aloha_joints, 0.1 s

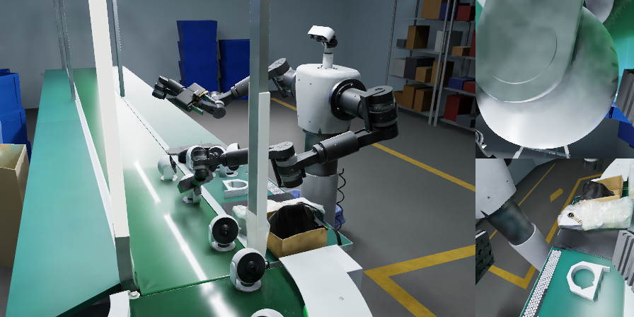R joints -33 71 76 -62 108 127 -47, 490 -234 400, -55 76 -35, 82 41 -40, 80. L joints 17 97 4 -29 -144 53 -109, 617 -69 85, -5 -85 -53, 97 8 -22, 80. Camera 1034 1676 866, -32 -88 -34, -94 34 0
[0.302, 1.691, 0.064, -0.511, -2.520, 0.926, -1.911, 1.00, -0.580, 1.241, 1.324, -1.087, 1.881, 2.225, -0.825, 1.00]

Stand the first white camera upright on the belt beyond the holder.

[0.284, 1.628, 0.073, -0.617, -2.504, 0.887, -1.949, 1.00, -0.580, 1.241, 1.324, -1.087, 1.881, 2.225, -0.825, 1.00]
